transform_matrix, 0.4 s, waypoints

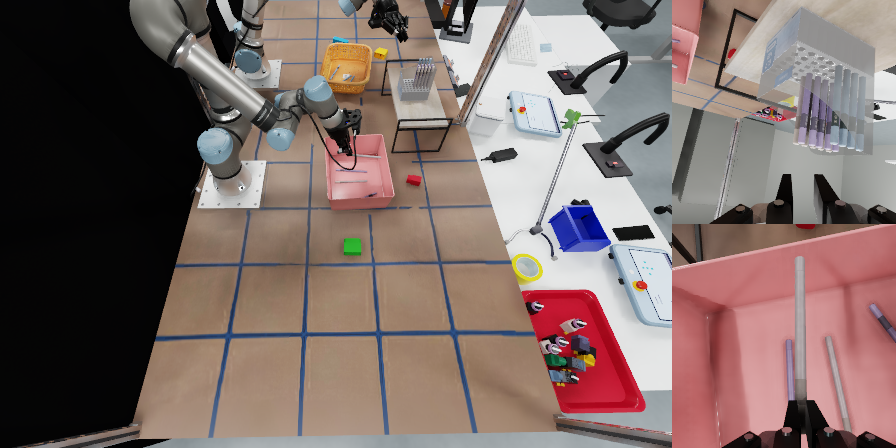R 473 -313 129, 36 2 -93, -12 -99 -7, 7. L 693 95 338, 43 -81 -40, 84 52 -14, 17. Camera 420 -1111 979, 0 49 -87, 100 -1 -1
right matrix: 0.926 -0.124 0.356 0.473 -0.141 -0.990 0.022 -0.313 0.350 -0.071 -0.934 0.129; gripper: 0.007
left matrix: -0.319 0.844 0.430 0.693 0.281 0.518 -0.808 0.095 -0.905 -0.137 -0.402 0.338; gripper: 0.017

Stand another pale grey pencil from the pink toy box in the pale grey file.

right matrix: 0.742 -0.516 0.428 0.524 -0.654 -0.696 0.296 -0.254 0.145 -0.500 -0.854 0.263; gripper: 0.000
left matrix: -0.856 0.428 0.291 0.606 0.094 0.681 -0.726 0.229 -0.509 -0.594 -0.623 0.319
